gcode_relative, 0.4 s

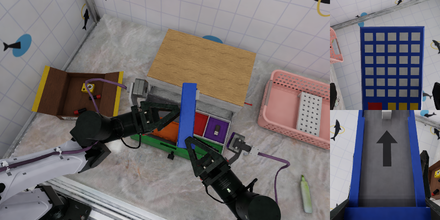R 276 -12 280, 50 86 14, 35 -5 -94, 62. L 329 47 289, 53 -82 21, -33 3 94, 91. Camera 144 0 753, 36 14 -92, 35 -94 0

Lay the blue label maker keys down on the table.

T1 G91 G1 X-0.5 Y0.4 Z-0.6 A0.0 B0.0 C0.0 S47.6
T2 G91 G1 X-3.7 Y37.0 Z-11.5 A2.7 B-0.8 C3.4 S91.5
